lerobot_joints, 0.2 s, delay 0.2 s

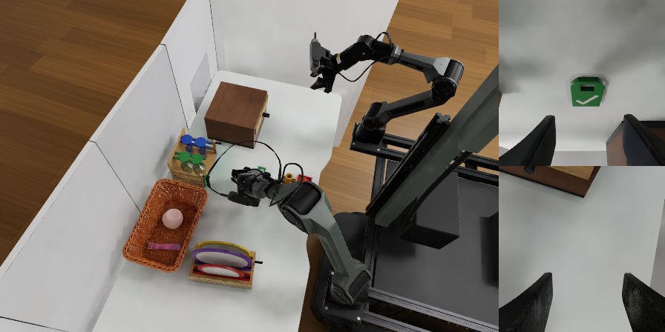R joints -15 55 -45 5 53 -32, 242 -347 242, 52 -5 -86, 24 -95 19, 48. L joints -29 126 -78 -56 40 -74, 352 -16 50, 1 -64 -77, 100 1 0, 48. Camera 206 568 1107, 15 -50 -85, -96 -29 0
{"right_j1.pos": -14.6, "right_j2.pos": 55.1, "right_j3.pos": -44.7, "right_j4.pos": 5.3, "right_j5.pos": 52.5, "right_j6.pos": -32.3, "right_grip.pos": 48, "left_j1.pos": -28.6, "left_j2.pos": 126.5, "left_j3.pos": -77.7, "left_j4.pos": -55.9, "left_j5.pos": 39.9, "left_j6.pos": -74.0, "left_grip.pos": 48}

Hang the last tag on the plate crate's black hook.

{"right_j1.pos": -14.6, "right_j2.pos": 55.1, "right_j3.pos": -44.6, "right_j4.pos": 5.2, "right_j5.pos": 52.5, "right_j6.pos": -32.3, "right_grip.pos": 48, "left_j1.pos": -30.5, "left_j2.pos": 130.8, "left_j3.pos": -80.3, "left_j4.pos": -58.7, "left_j5.pos": 38.2, "left_j6.pos": -72.0, "left_grip.pos": 49}
